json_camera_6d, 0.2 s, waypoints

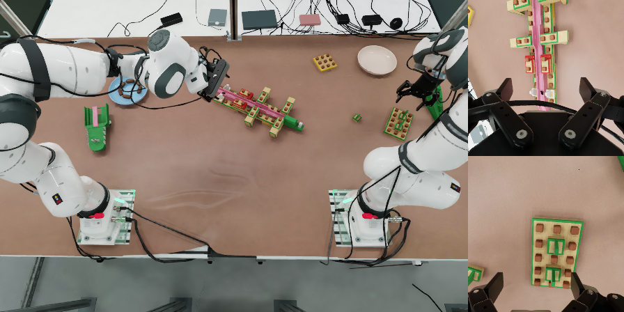R 769 -222 1167, -12 56 82, 89 43 -16, 88. L -44 -263 1010, 46 14 88, -46 89 9, 88. Camera 1087, -2 -42 -91
{"right": {"position": [0.769, -0.222, 1.167], "rotation": [0.442, -0.709, 0.550, 0.889, 0.427, -0.164], "gripper": 0.088}, "left": {"position": [-0.044, -0.263, 1.010], "rotation": [0.764, 0.443, -0.469, -0.456, 0.885, 0.092], "gripper": 0.088}}

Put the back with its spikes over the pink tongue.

{"right": {"position": [0.783, -0.206, 1.154], "rotation": [0.495, -0.652, 0.574, 0.862, 0.452, -0.230], "gripper": 0.088}, "left": {"position": [-0.044, -0.263, 1.010], "rotation": [0.764, 0.443, -0.469, -0.456, 0.885, 0.092], "gripper": 0.088}}
